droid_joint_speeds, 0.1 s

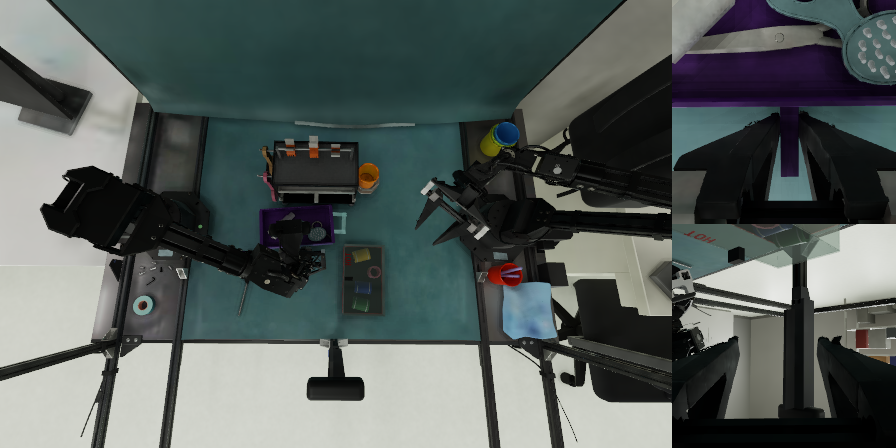R joints -28 -34 55 60 66 78, -51 -207 209, -61 55 -57, -67 -75 -2, 45. L joints -23 21 14 23 68 -129, -79 101 46, 40 4 -91, 8 -100 -1, 10. Camera -154 5 783, 21 -1 -98, 1 -100 1

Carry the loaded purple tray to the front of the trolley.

[0.00, 0.00, 0.00, 0.00, 0.00, 0.00, 0.31, 0.01, -0.02, 0.01, 0.01, -0.01, 0.01, 1.00]
